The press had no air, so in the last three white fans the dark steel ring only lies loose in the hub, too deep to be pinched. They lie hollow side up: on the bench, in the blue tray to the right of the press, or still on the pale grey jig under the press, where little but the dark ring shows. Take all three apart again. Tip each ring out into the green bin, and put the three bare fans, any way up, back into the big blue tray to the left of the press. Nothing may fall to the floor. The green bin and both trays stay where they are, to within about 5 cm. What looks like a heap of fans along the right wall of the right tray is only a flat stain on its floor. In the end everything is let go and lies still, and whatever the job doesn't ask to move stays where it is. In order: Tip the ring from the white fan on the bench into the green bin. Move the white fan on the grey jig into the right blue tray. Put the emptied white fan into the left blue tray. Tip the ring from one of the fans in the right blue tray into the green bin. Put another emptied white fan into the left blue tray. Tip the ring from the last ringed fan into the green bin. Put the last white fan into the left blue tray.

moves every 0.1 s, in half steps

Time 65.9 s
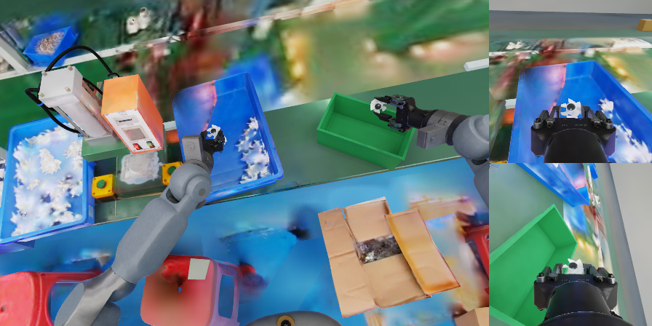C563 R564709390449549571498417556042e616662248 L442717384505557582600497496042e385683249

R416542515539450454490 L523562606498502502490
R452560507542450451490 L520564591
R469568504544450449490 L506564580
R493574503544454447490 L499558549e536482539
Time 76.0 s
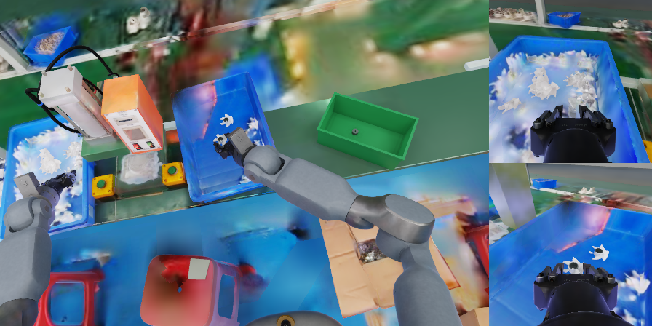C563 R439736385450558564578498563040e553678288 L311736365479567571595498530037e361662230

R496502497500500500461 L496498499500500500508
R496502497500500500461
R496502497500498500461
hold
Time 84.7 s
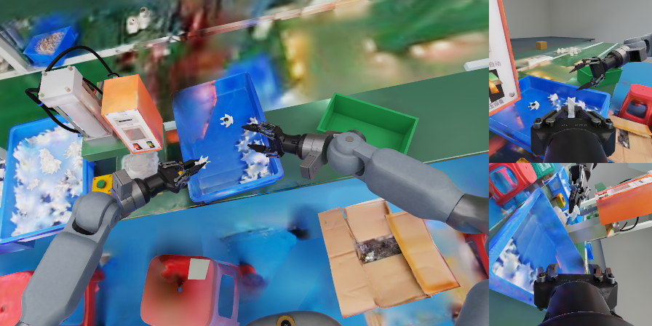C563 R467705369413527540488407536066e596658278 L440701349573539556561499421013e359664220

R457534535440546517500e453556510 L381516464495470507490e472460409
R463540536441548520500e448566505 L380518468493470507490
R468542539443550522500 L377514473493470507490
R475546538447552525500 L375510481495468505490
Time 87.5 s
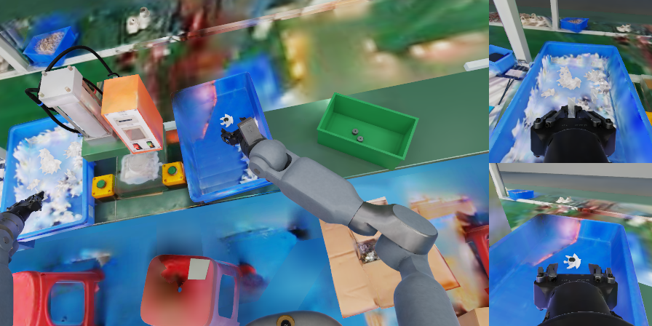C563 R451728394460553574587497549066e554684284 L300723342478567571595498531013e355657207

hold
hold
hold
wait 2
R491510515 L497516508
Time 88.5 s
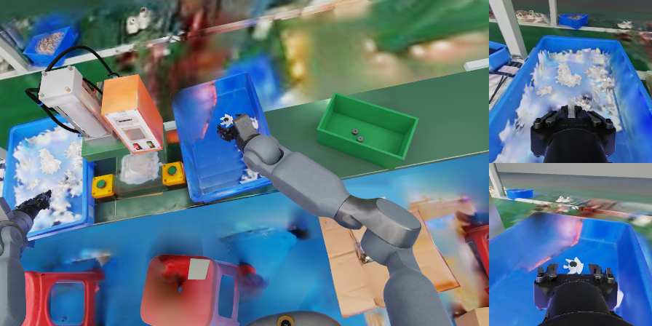C563 R446733401459553575587498549066e546681287 L300733346479567571595498530013e357662213

R486530532e463472522 L490540512
R496516520498502498460 L493520505500500500529
R499508506498502500460 L498508502500500500529e499492506
R500502500500500500460 L496500499500500502524
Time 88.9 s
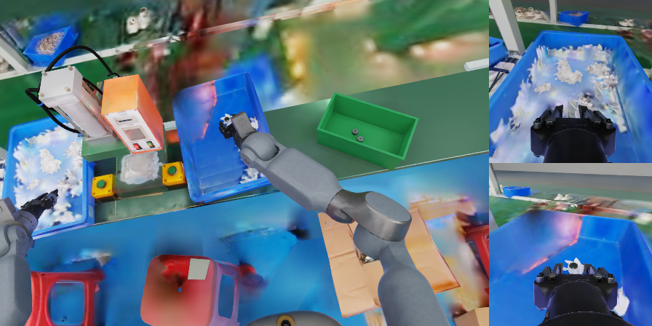C563 R445736405460553575587498548042e542678290 L299736348479567571595497530037e358664216

R498502498500500500460 L496500499498500502508
R498502498500500500460 L496498499
R498502498500500500460
hold
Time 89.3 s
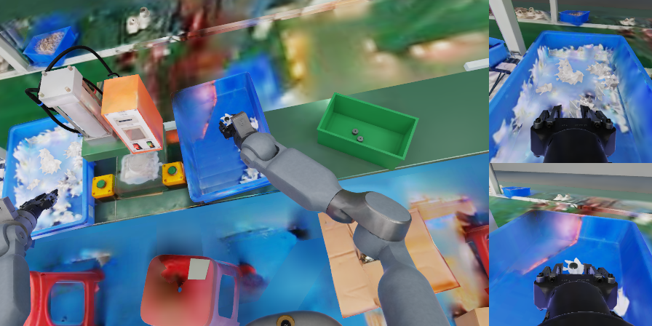C563 R445736405460553575588497548042e543678290 L299736347479567571595498530041e358663216

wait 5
R507476493500498498490 L508476489
R517452487503496496490 L514454480502502500500
R545418486510486488490 L542426483504512503500
R566400482516478479490 L577416492504520503500
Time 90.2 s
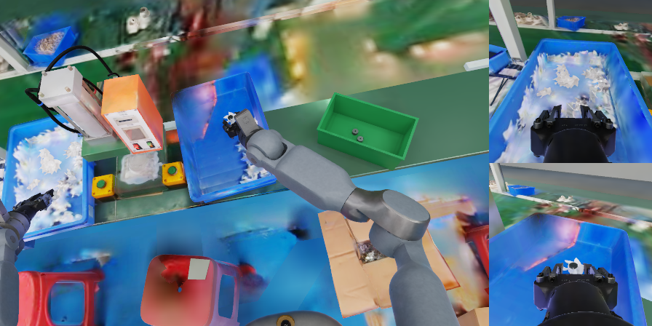C563 R452727402460554574584489553042e553675290 L303725344481566573596498527041e355657208

R586394483522472471490 L611426506508530503500
R588402477522468469490e625416507 L626446511510534502500
R604420485524468468490e623408496 L637466507508534501500
R613432492527468466490 L636468503508534501500
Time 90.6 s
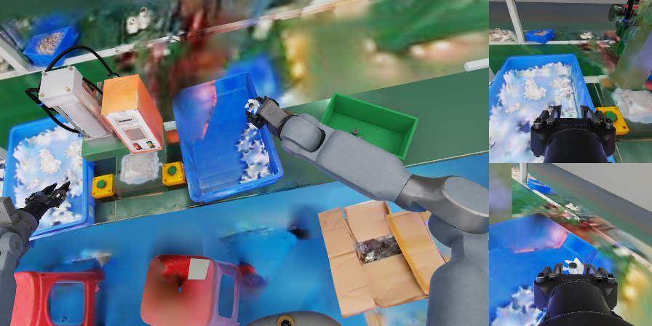C563 R473710399455551573565462566042e578660290 L327714346497561579600499505041e352649200

R621458494525468466490 L638472501508534499500
R626470499524470468490 L636476499508534499500
R635486498522472467490 L637478497508534499500
R634494492522472467490 L635480494508534499500
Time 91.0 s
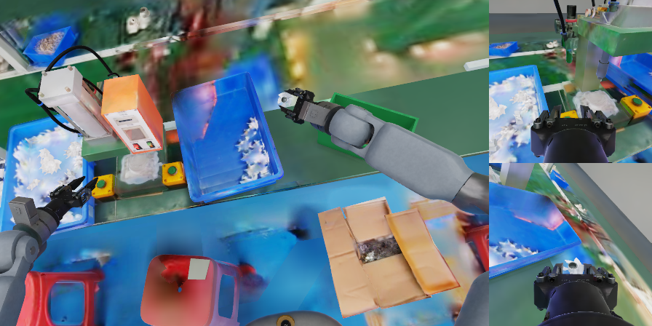C563 R499705398450549571537438569042e597647282 L354708346517556581598499481041e351644197

R634502488524472468490e572478438 L637482495508534499500
R635508486524472468490e565492435 L635482494508532499500
R634520480524472470490 L635482494509532498500
R636524480524474468490 L639480495509534496500
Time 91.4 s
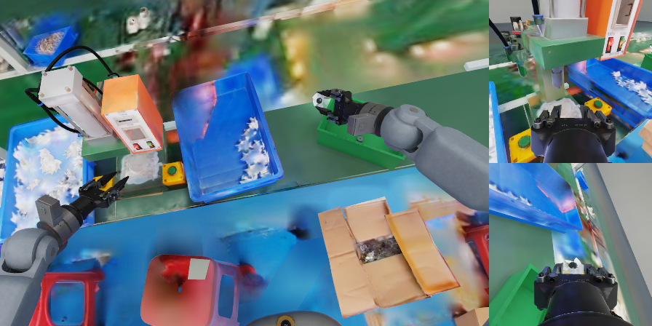C563 R526707396446547569506420560042e609643270 L381705344536551578591499459041e352645197

R636538480530470461490 L637478497509534496500
R630542481537464456490 L634474500509532496500e511550520
R604560487542458449490e515514472 L634476502509532496500e515560529
R579574492545456443490e502524490 L632478502509532494500
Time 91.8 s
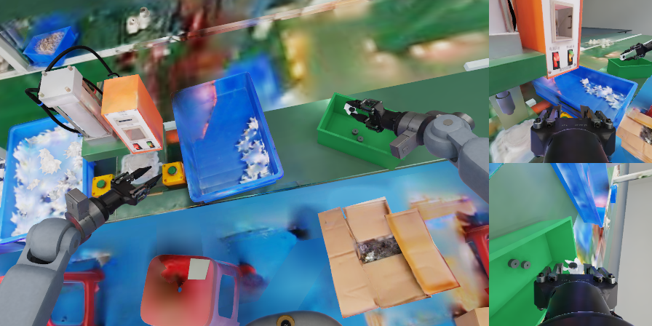C563 R548716393442547566461412528042e614643263 L409700344555545570579500438041e354655202

R538580495547452444490 L631478506507532493500
R518584499547452442490 L630478510507532493500
R506564501549454442490 L629480516507532493500
R508544501551454442490 L627484519507532493500
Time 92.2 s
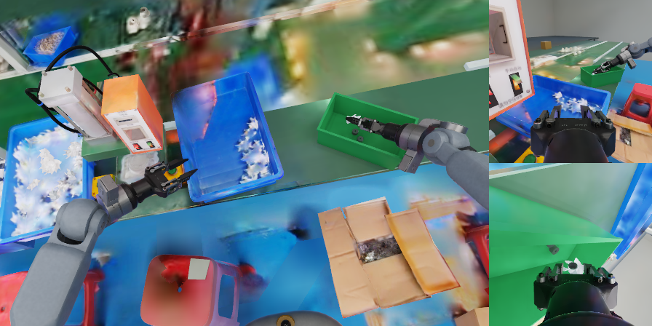C563 R550729393439549562426437477042e611646266 L436697346573539557562500421041e359666215

R508518503553454443490 L619486526507530493500
R505502505554454441490e497500504 L612490533505528495500e555554589
R503494507543464453490e500500498 L582494531505520495500e547542574
R501494504535474466490 L554496526503512494500
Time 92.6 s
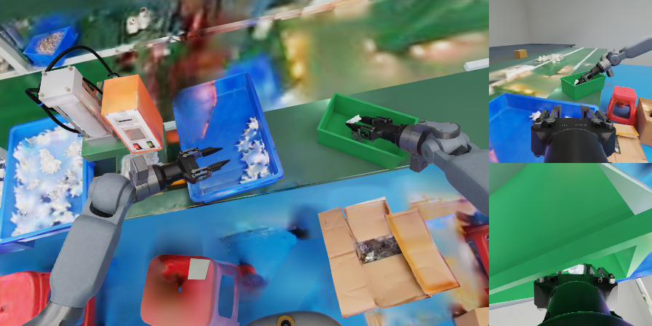C563 R550729394440551561423482439042e611646267 L457695351583534544546501411041e368675230

R500476498519488485490 L518502515
R496446499506500503490 L507498505
R496410501504506513490
R492392497505506517490
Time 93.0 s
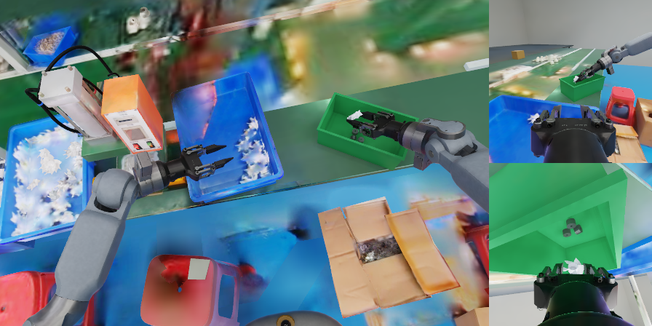C563 R549718392438546563424484437042e614643264 L459695352584533543545500411041e370676233

R492408497506504513490
R494432499504502509490
R494464499
R502484502e503506492
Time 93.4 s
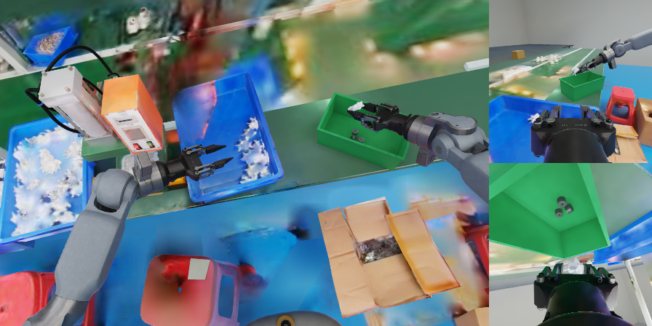C563 R548707392436542565424481438042e616640260 L459695352584533543545500411041e370676233

R504496503e501508494
R506498501
R506500501
R506498501
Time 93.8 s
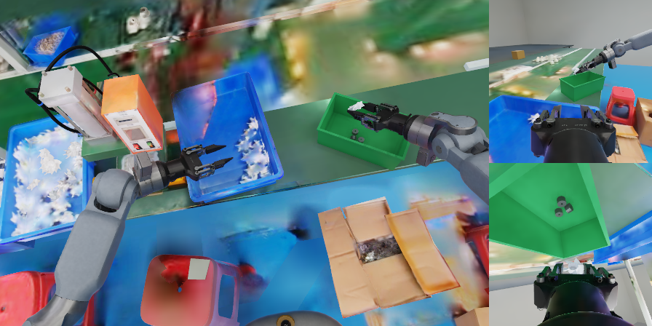C563 R548707392436542565424481438042e617641259 L459695352584533543545501411041e369676233

R504498501
R502496502
R500498502
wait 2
R477498492494498509490
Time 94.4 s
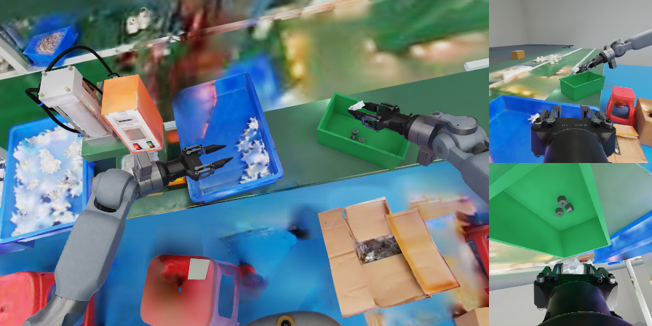C563 R548707392436541565424480438042e617641259 L459695352584533543545501411041e369676233

R455496481489496516490
R417496464481492525490
R391494453476490532490
R375492449471488535490
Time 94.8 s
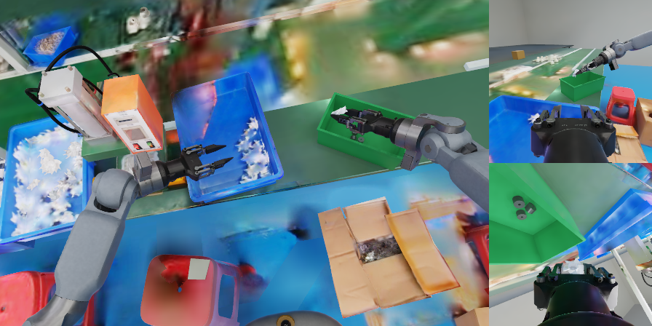C563 R532705386426536557433457440042e615643261 L459695352584533543545501411041e369676233

R374492446467486537490
R374490446463484534490e475538524
R373492448462484532490e471544525
R375488451462486532490
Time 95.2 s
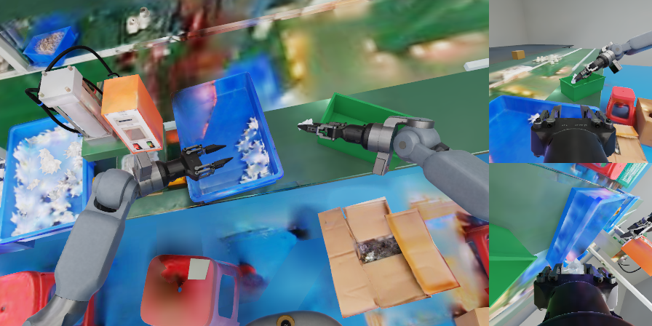C563 R506703375413529539453427450042e610650267 L459695352584533543545501411041e370676233

R377492449460484529490
R379492451457484525490 L513506508
R378492453455482522490 L528512515
R382492454458482519490 L543518518
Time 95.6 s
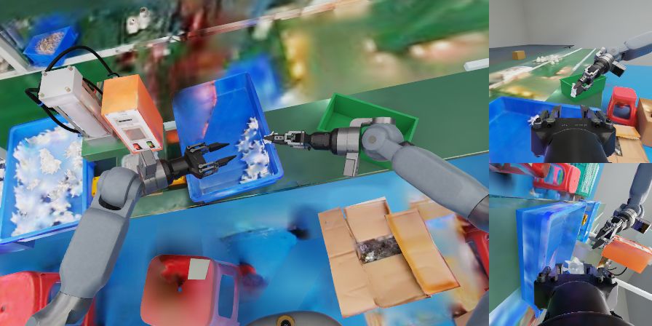C563 R480702364404522520473408472042e601655275 L462696354584533543545501411041e371677235

R389492461463486515490 L547522521
R420490469478492510490 L541518520
R444488475491496504490 L532514516
R474492487 L515508509498500500460
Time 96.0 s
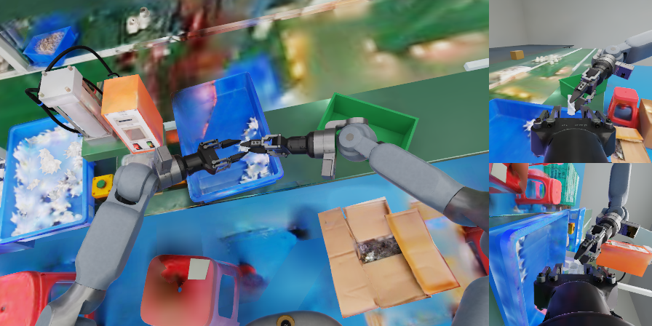C563 R465701359402518512480403485042e594658280 L469699357584533543545501411035e376679239

R487494492 L506506503498500500460
L500504500500500500470
L500504500500500502487
L500504500500500502487
L500504500500500500487
hold
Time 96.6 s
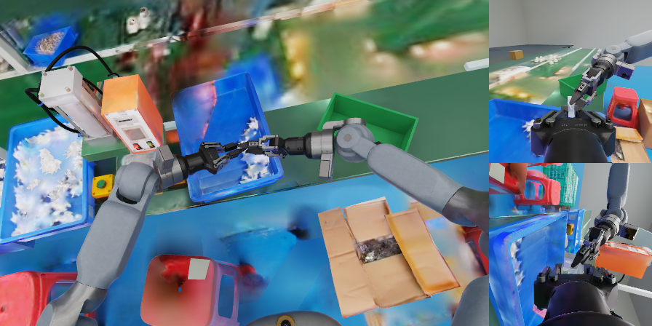C563 R464700358402518512480403485042e594658280 L470699357584533543545501411013e376679240

hold
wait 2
R500500500500500500524
R500500500500500500524
R502498500500500500522
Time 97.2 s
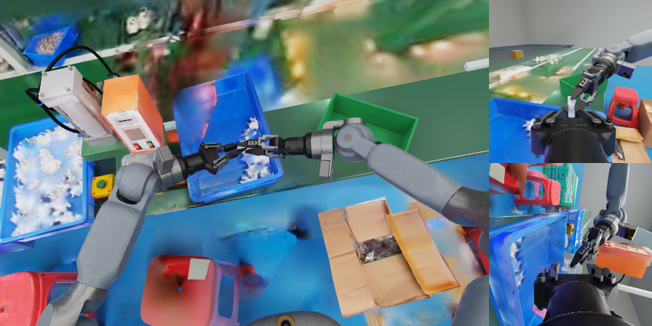C563 R464700358402518512480403485058e594658280 L469700358584533543545501411013e376680240

R502500500500500500508e501480508
R525494496e516472499 L477492490500498500490
R548492495 L451486479500496502490
R581486490 L407496473497486504490
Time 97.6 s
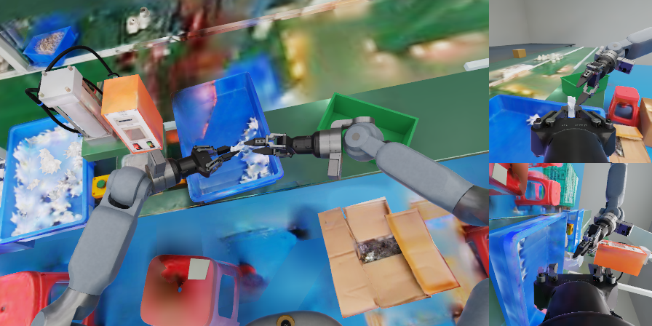C563 R469699358402518512480403485065e597654279 L464699356583534544547501412013e373678236

R596480485 L386506469497478506490
R581484490 L376524469495470507490
R554486494 L379526472495468507490
R522492492 L378524476493468507490e469478415
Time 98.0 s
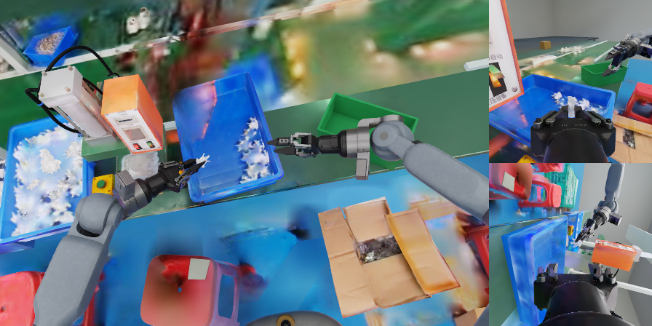C563 R485696355402518512480403485065e605650272 L439703351571539559564501423013e363673218

R508496499e503474505 L373516481493466507490e476476422
Re498472512 L370508486493466505490
L370508488491466504490
L367506492491466504490
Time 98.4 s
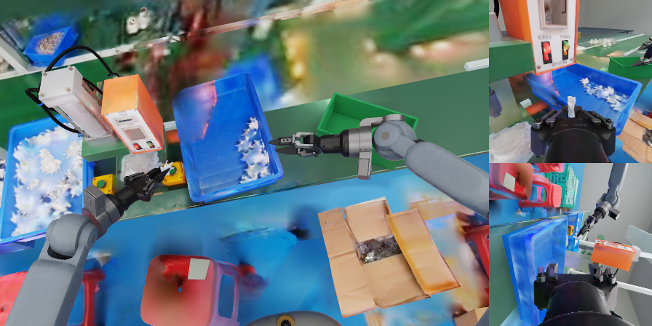C563 R486695355402518512480403484065e606646273 L408706348550546573583499444013e358665203

L367502492491466504490
L367500496491466504490
Re496476509 L364500497491466504490
Re496472511 L364500497491466504490
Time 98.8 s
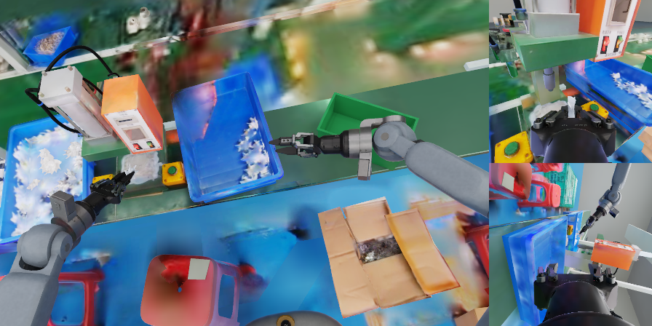C563 R486696355402518512480403485065e606645274 L381707347529552580594499466013e355657197

L362500497491466504490
L362500497491464502490
L362504497490464500490
R500504498 L362510497490464500490
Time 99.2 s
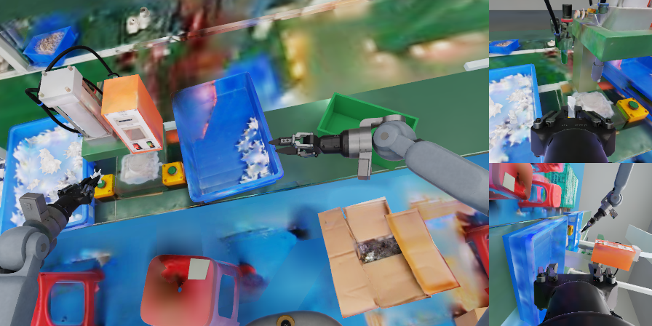C563 R486696355402518512480403485065e605643274 L353708346508559580600499491013e354654196

Re496474511 L360508499492462501490
Re496472511 L369522496492464499490
L371534495490462498490e504512525
L389560494492466497490e504518531
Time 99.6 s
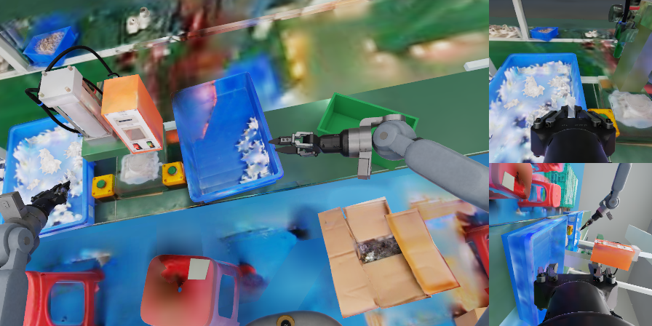C563 R486695355402518512480403484065e605640276 L326715345487564576598499518013e355658200

L411574496494472499490
L438588503494480497490
Re494478509 L458580517496488497490
Re494476511 L472562521500494498490
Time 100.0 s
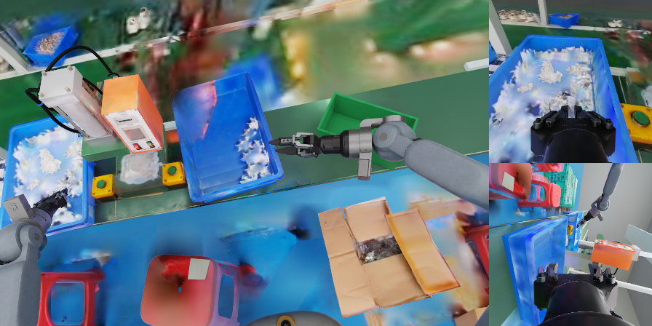C563 R486696355402518512480403485065e605639276 L315732347479567571596498529013e358665207

L482550521e508512536
L488524512500498500529e500498520
L495504505500498500529
L500498502500500500524
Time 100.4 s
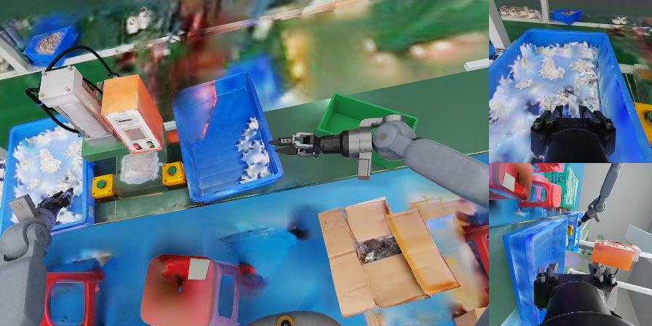C563 R486696355402518512480403485065e604638277 L313737348478567571595498530037e359667211

L504498503500500500508
L502498502
L503496505
L503496505
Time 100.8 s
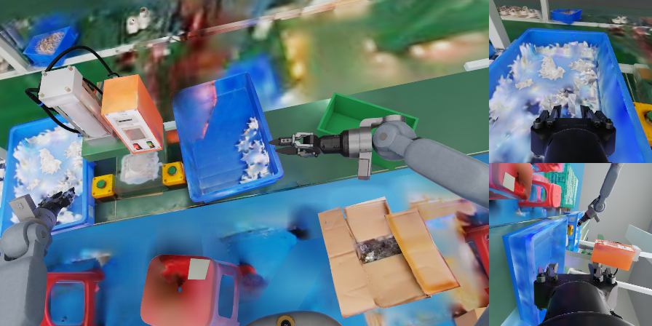C563 R486696355402518512480403485065e604637277 L313737348478567571595499531041e359667211

L502496502
hold
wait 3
L502478490
L506456481
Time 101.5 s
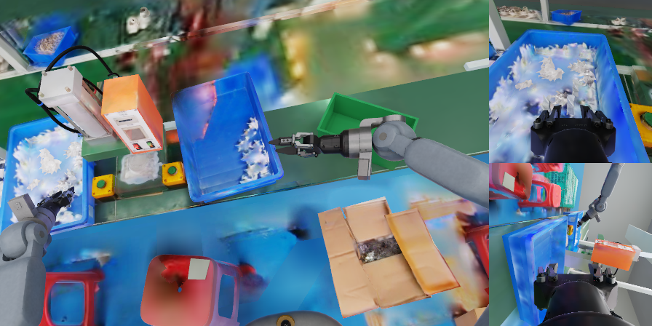C563 R486696355402518512480403485065e604637277 L314735348479567571595498531041e358666210

L508424465
L518406457
L520396455e471402438
L524400456e476390445
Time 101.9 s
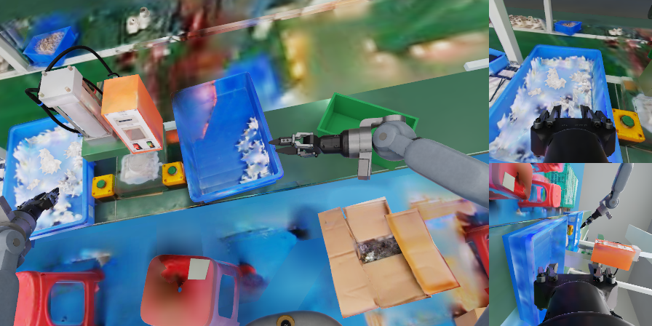C563 R486696355402518512480403485065e604637277 L315716340478567571595497532041e353652199

L519430465
L516456477
L510484488
L501494494
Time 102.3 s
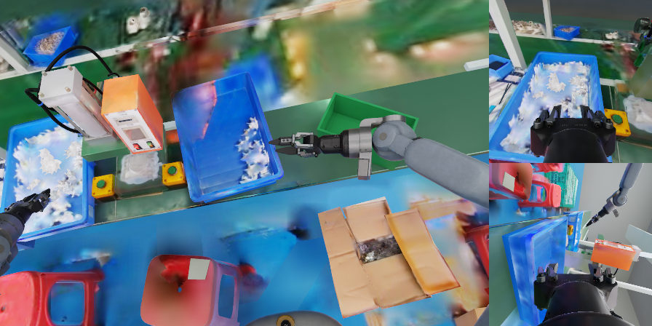C563 R486696355402518512480403485065e604637277 L318705335478567571595498531041e351639193

L502504498
hold
hold
hold
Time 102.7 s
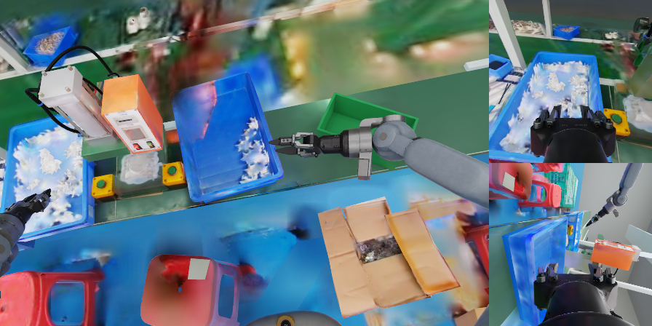C563 R486696355402518512480403485065e604637277 L318705335479567571595498531041e351639193

hold
hold
hold
hold
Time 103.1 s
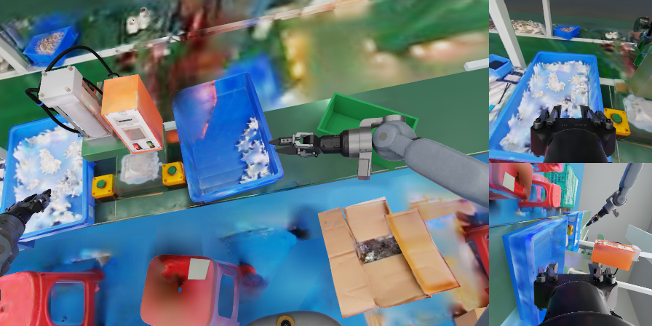C563 R486696355402518512480403485065e604637277 L318705335479567571595498531041e351639193

hold
hold
hold
hold
